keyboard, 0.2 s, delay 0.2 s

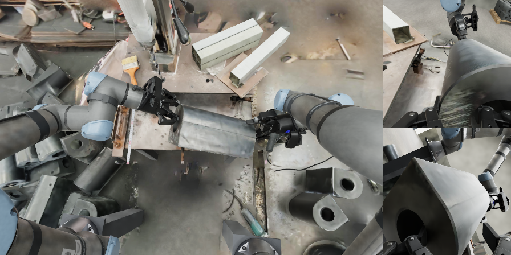R 172 724 222, -99 2 -14, -7 -93 36, 81. L -67 673 275, 79 61 -6, 3 -14 -99, 49. Camera 893, -5 95 31, 100 5 0

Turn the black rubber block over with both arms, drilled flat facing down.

R> a2 f2 L> a2 f3 k2 q1 x41
